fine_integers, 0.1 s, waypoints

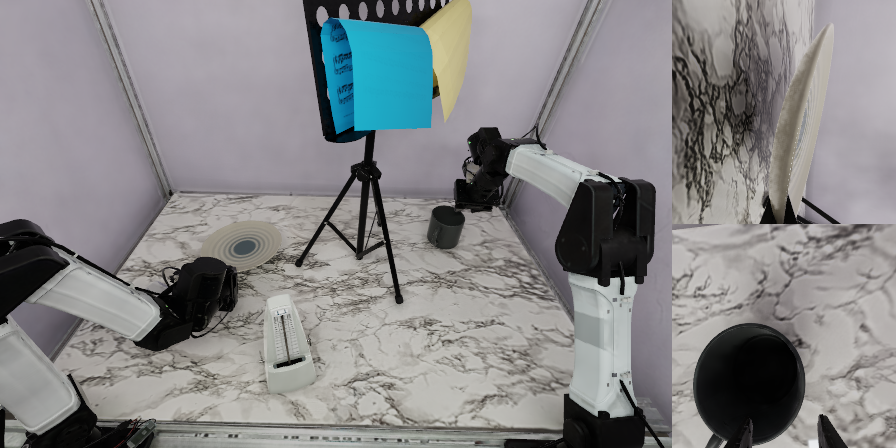R 532 -342 129, 45 -2 -89, -9 -100 -2, 40. L 341 238 71, 93 -4 -38, 37 -3 93, 4. Camera -161 -4 633, 77 0 -64, 2 -100 2
53173,-34231,12927,-30510,1384,-7291,4041,34127,23805,7055,15218,14443,9880,358

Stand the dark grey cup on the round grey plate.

54515,-34896,13131,-30621,1258,-7763,3964,34085,23842,6995,15092,14480,10004,0
